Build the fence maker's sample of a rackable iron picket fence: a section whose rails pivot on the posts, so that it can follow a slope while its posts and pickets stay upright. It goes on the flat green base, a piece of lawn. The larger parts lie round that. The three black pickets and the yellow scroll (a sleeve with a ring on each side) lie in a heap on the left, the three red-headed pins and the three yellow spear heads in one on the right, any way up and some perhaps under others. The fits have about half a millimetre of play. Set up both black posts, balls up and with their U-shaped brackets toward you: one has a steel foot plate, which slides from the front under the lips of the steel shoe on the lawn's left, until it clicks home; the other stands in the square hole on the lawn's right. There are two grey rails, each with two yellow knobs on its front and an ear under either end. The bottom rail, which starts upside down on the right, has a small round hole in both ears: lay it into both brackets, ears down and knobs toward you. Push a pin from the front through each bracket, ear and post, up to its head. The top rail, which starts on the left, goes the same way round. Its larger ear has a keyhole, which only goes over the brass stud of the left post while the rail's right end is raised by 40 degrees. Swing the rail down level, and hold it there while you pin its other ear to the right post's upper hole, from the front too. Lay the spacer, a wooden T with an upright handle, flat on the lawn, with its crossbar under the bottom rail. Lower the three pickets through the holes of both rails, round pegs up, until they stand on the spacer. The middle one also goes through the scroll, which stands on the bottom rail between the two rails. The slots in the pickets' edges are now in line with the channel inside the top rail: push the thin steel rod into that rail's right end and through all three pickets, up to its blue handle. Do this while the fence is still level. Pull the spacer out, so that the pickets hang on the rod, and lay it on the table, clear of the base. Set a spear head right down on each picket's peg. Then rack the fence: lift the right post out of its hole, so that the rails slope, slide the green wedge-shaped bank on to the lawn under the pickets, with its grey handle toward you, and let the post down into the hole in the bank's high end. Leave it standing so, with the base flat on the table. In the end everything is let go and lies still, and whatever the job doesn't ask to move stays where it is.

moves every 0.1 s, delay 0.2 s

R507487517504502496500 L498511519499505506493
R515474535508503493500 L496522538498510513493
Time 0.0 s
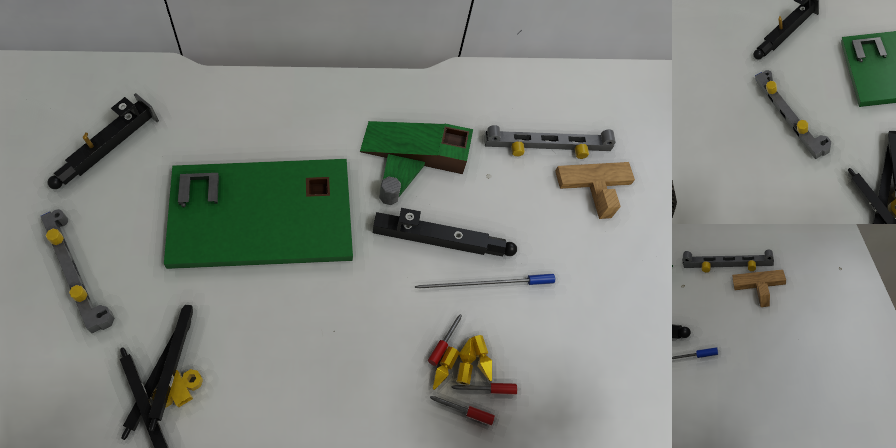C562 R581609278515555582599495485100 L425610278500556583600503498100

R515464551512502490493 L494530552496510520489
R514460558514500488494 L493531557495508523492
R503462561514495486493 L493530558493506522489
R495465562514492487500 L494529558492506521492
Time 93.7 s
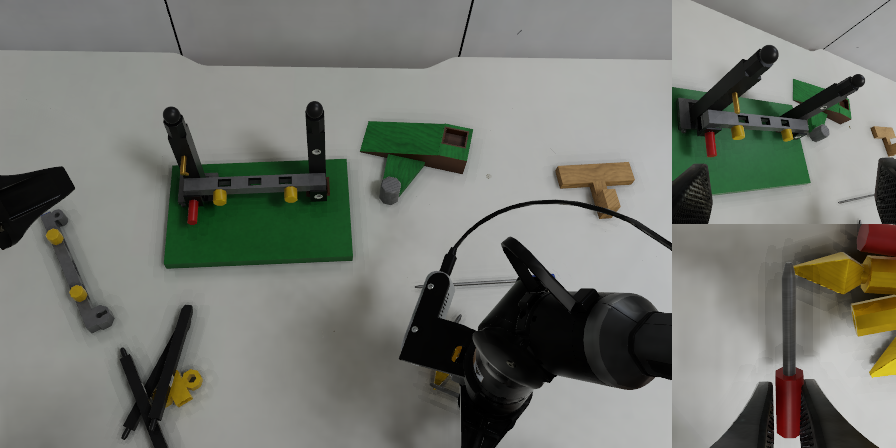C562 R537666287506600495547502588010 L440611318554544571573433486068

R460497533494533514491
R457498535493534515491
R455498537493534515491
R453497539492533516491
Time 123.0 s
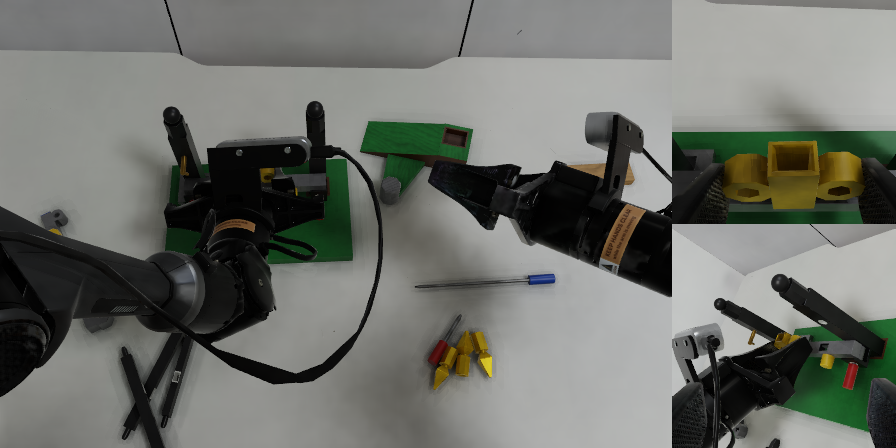C562 R528621329422531555555576535069 L478653347496552585600498506054

L501492503504500501490
L501492503504500501490
L500493503503500501490
L501494502
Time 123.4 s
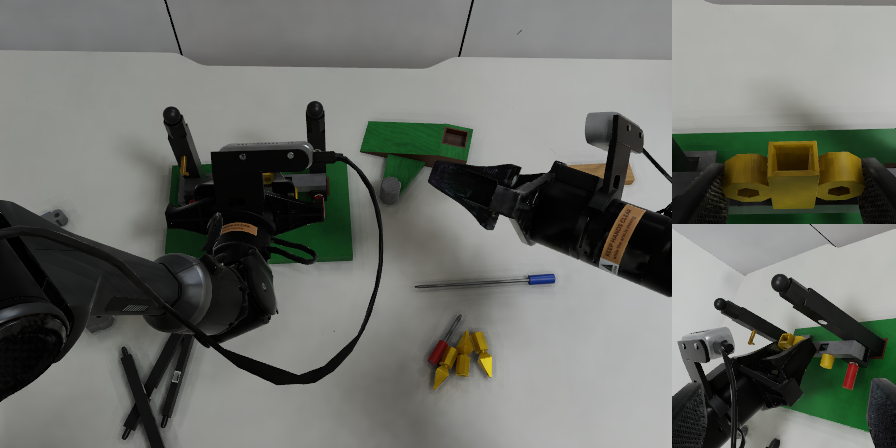C562 R528621329422531555555576535069 L478654348495551586600500506054

L501496501
L500497501
L500498500
hold
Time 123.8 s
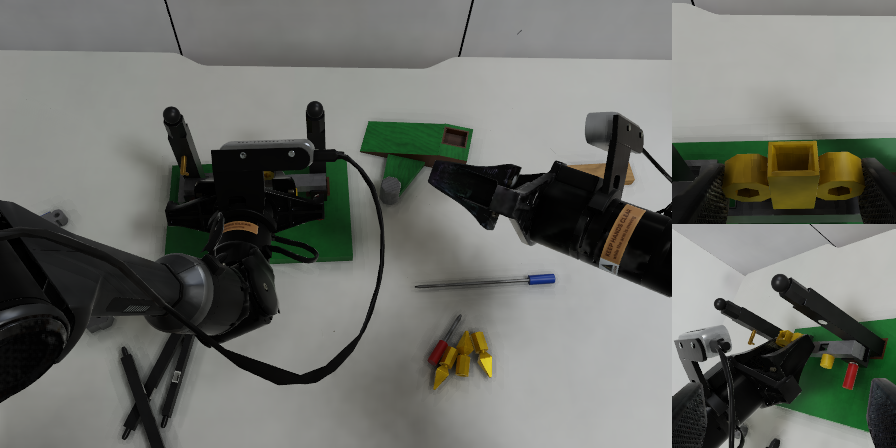C562 R528621329422531555555576535069 L478653348495550587600500506054

hold
L500500500
L501502500
L501503500
L501504500501500499490
L501506500
L501508500
L500507499
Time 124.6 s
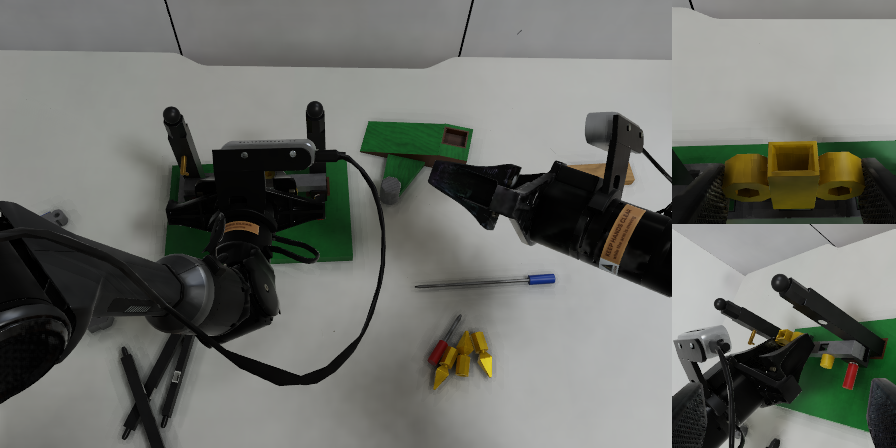C562 R528621329422531555555576535069 L478653348495548587600500506054

L500506499
L500504500
L500504500
L500504500
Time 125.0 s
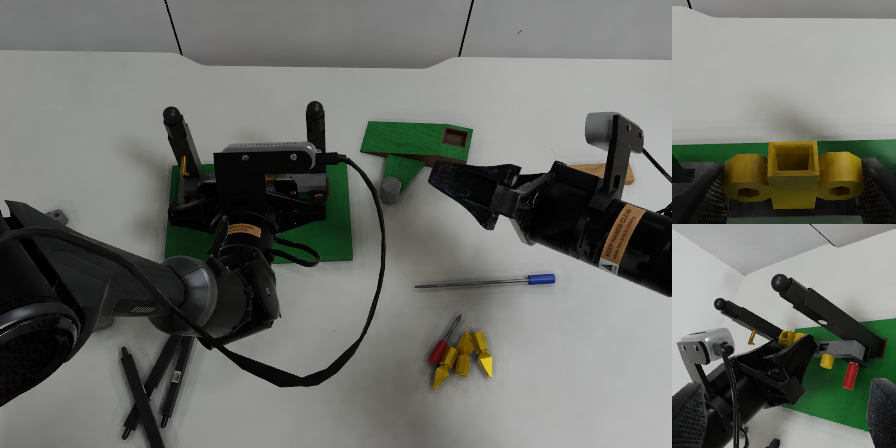C562 R528621329422531555555576535069 L478654348495548588600500506054

L499504499
L499503499
L500502500
hold
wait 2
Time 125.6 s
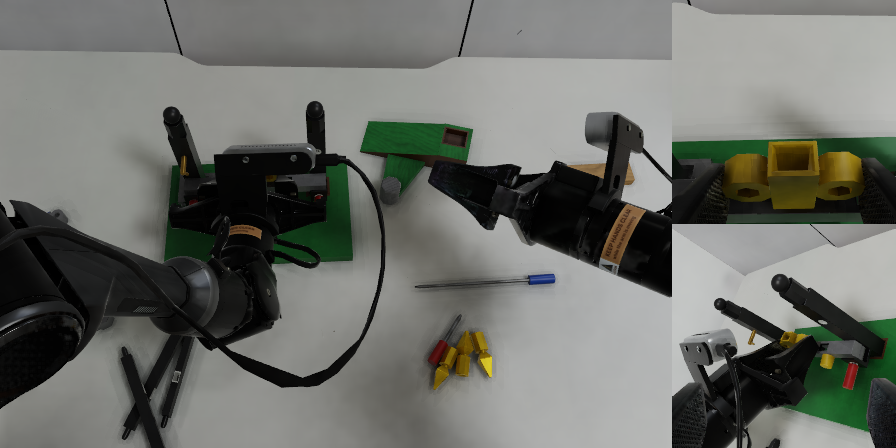C562 R528621329422531555555576535069 L478654348495548587600499506054

hold
R502510495497508491491 L500500500500500500514
R504521489495516483491
R508529485491520477486 L500500500500500500507
R512532485488521476490
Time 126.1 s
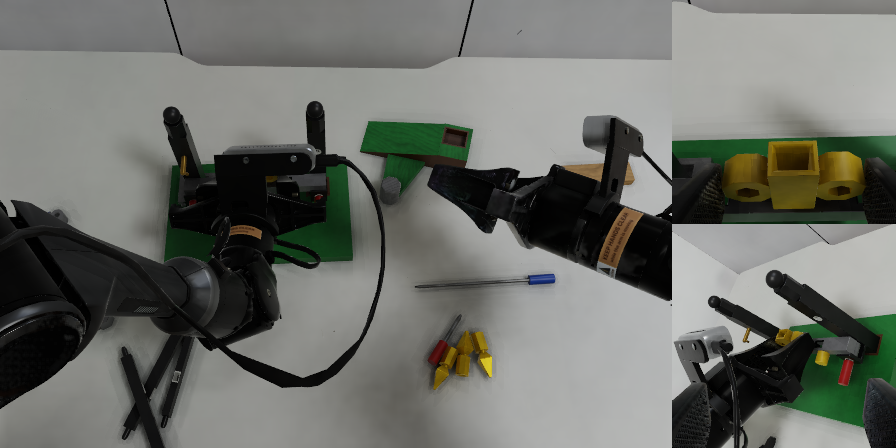C562 R528623328426535557559574532063 L478655348495548587600499506062

R514532486482520477485 L501493487
R513532484478518478489 L501486474
R513530483473518479485 L493478466494501497500
R511526484471518481490 L484474465489501494500
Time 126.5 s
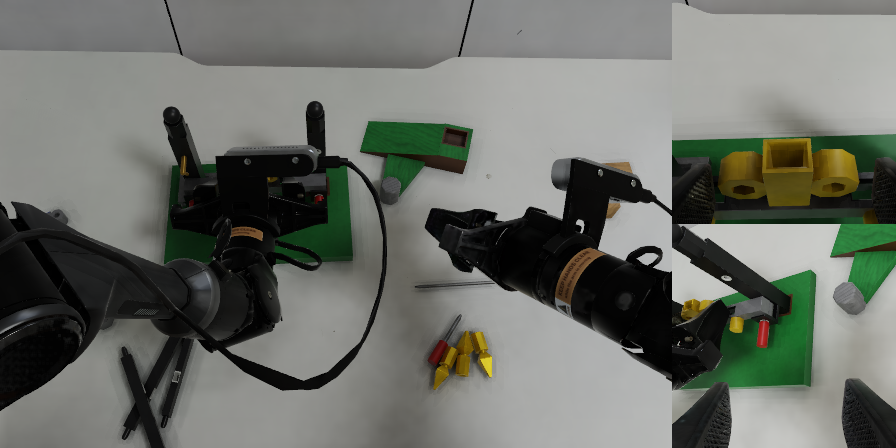C562 R530634322451562562582557508045 L479654347496548588600499505066

R509525482467518483487 L473472469482504488500
R508527480464517485491 L465472472477507483500
R507525480462517488489 L460471473478509479500
R505522479462517490493 L461471472481511477500
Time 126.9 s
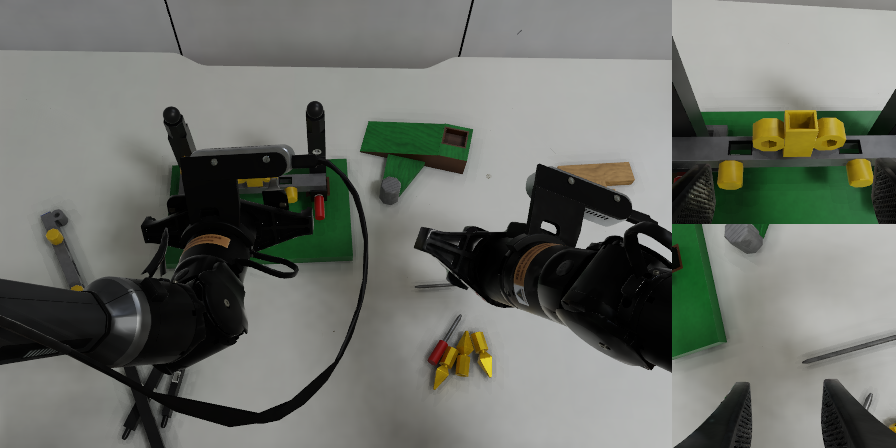C562 R533643318478587544591535476027 L475643337504558582599489503066

R503525479462516493491 L464470471486511477500
R503528480462516495494 L466469470491512478500
R502526485474511497500 L467468470497512479500
R500522490485506499500 L469466471501510478500
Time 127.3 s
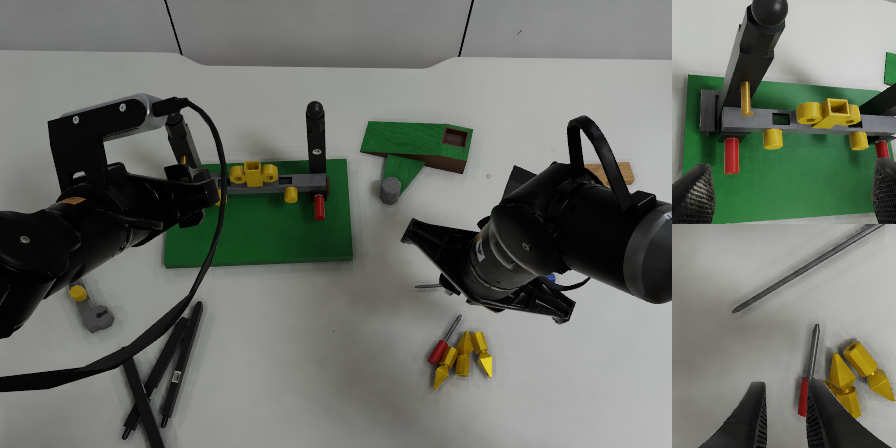C562 R534653313493599508586510451015 L460630331526567569593464500066

R499512494494503499500 L471463472506508478504
R499504498 L472462473510506478500
R498500499 L481468477510505483500
L489474482510504486500
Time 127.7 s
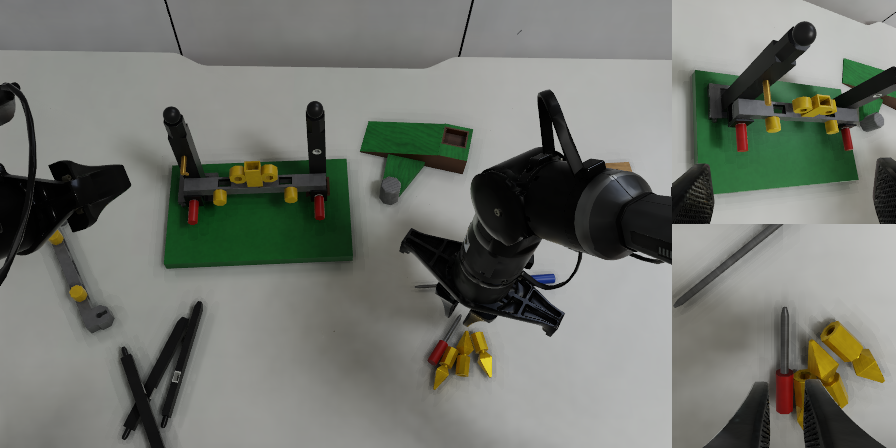C562 R535660310496600491583499444014 L445619323544558568583444494068

R499499499 L499484488507504491500
L503490493504503494500
L506494496503502497500
L505495497502502497500
